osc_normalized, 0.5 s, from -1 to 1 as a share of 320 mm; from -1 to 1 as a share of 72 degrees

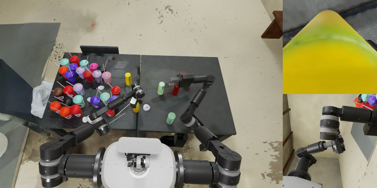R 587 -197 415, -13 99 -3, 15 -1 -99, 80. L 549 54 121, 0 0 -100, -95 32 0, 52. Camera -89 -12 1413, 50 2 -87, 5 -100 1

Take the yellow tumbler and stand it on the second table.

[0.000, 0.000, 0.000, 0.000, 0.000, 0.000, -1.00, -0.009, 0.047, 0.152, -0.325, 0.103, 0.067, 0.71]
